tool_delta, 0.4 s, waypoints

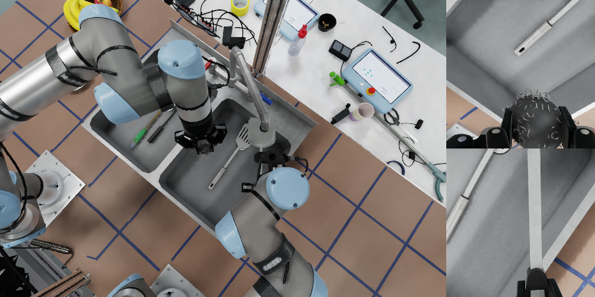R 116 713 -2, 0 100 0, 100 0 -6, 21. L -56 633 114, 6 94 -34, 99 0 16, 40. Camera 976, -1 98 18, 100 1 0

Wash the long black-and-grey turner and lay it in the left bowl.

R498495498500500499480 L499502504500500500460
